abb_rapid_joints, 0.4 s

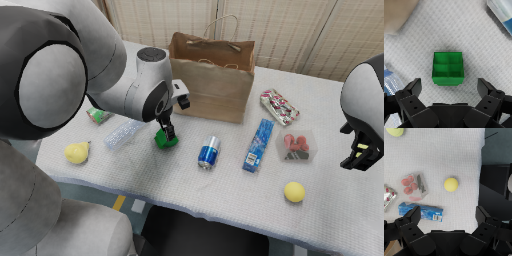R joints -1 -41 0 -153 1 113 44, 337 -255 325, 2 1 -100, -100 2 -2, 85. L joints 7 1 -10 -156 0 157 -2, 404 224 91, 0 0 -100, -73 -68 0, 85. Camera -15 6 811, 52 15 -84, 28 -96 1
T_ROB_R: MoveAbsJ [-0.9,-40.7,-0.4,-152.6,0.6,113.0,44.4], vmax, fine, tool0;
T_ROB_R: g_MoveTo 84.9;
T_ROB_L: MoveAbsJ [6.5,1.2,-9.9,-155.5,0.1,156.6,-1.6], vmax, fine, tool0;
T_ROB_L: g_MoveTo 85.0;

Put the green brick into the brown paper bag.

T_ROB_L: MoveAbsJ [6.8,3.7,-9.8,-155.3,1.1,158.9,-2.1], vmax, fine, tool0;
